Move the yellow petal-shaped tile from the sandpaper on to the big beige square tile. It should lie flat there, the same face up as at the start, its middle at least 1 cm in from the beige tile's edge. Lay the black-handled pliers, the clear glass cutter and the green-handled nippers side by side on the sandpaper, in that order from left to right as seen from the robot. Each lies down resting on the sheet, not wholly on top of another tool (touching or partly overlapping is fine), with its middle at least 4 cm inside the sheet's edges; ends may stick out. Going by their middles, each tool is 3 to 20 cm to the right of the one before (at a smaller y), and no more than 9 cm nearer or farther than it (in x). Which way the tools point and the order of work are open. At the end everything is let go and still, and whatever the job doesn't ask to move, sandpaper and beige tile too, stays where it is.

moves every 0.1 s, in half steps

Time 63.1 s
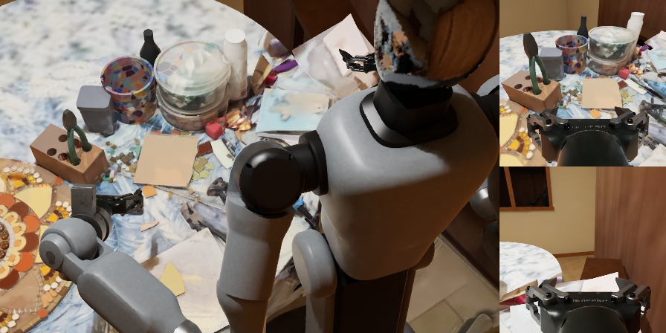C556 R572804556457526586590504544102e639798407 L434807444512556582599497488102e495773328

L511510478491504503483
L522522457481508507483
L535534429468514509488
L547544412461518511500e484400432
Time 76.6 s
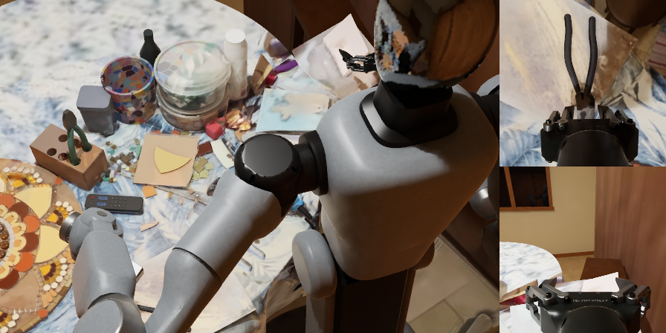C556 R572804556457526586590504544102e639798407 L430839391501600496448497415044e463715318

hold
L507468504
L512436510
L544444552
L573468586499504502500
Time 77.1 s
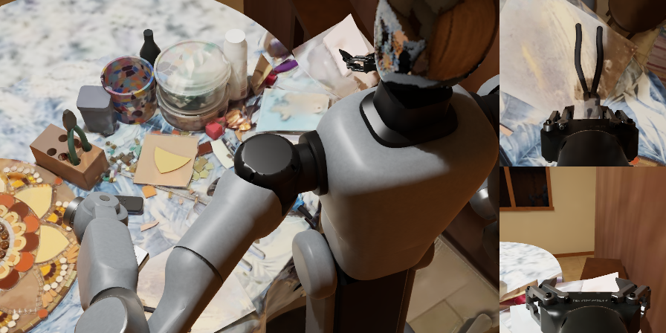C556 R572804556457526586590504544102e639798407 L435830396500600495450496414044e462713319

L598486607501508498505
L599494605503508499505e425550564
L598498602503508499500e416550585
L600498607503506499500
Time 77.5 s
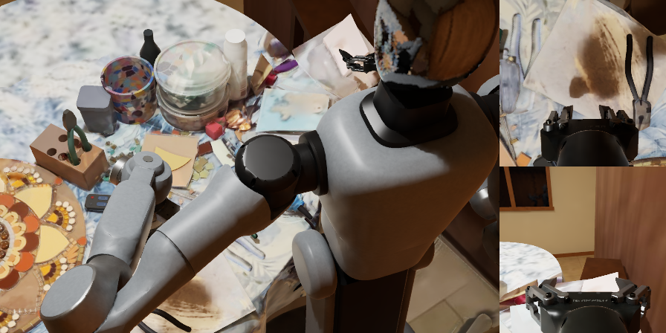C556 R572804556457526586590504544102e639798407 L454829418500600496447497415048e445718336

L598498602500506500500
L594498599500508500500
L585498590500508500500
L576498583500506500500
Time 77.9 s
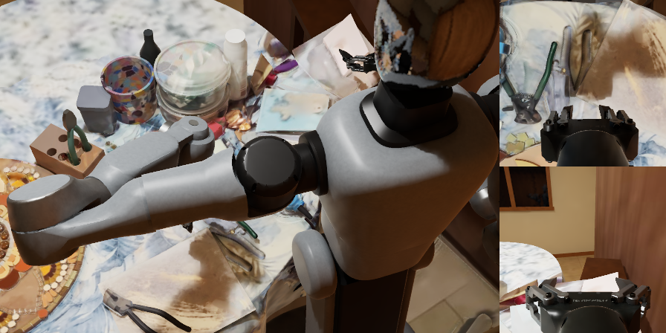C556 R572804556457526586590504544102e639798407 L473829437501600496444497417048e426715372

L553500563
L539500550
L520502523
L505500510
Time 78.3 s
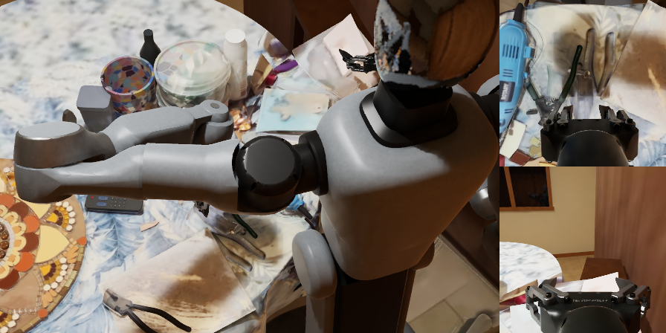C556 R572804556457526586590504544102e639798407 L480829446500600496443497418048e424711394

hold
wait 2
L504520499
L507540498
L504546495
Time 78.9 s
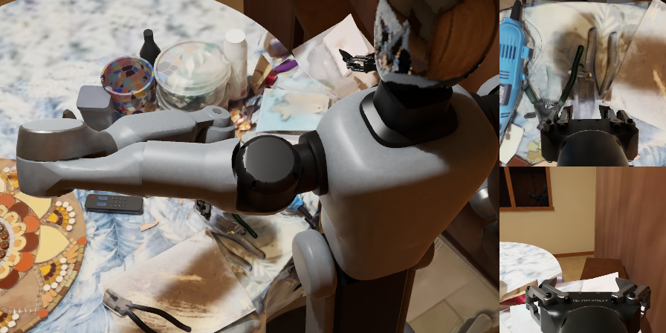C556 R572804556457526586590504544102e639798407 L481834446501600496443497418048e424712397

L501544496
L501536498
L498526499
L497512501500502500460e503488524
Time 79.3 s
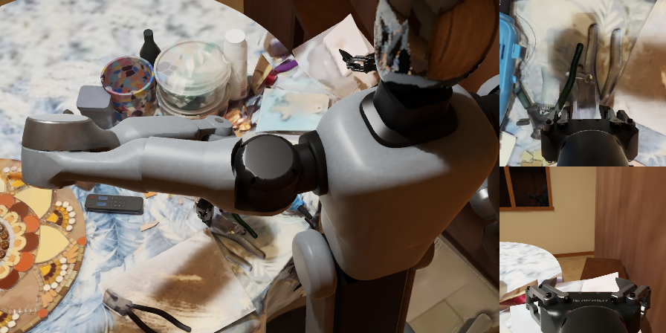C556 R572804556457526586590504544102e639798407 L482840445501600496443497418043e425713402

L498504499500502500460e504484520
L497500503501500503463
L499500502500500500464
L501500503500500500464
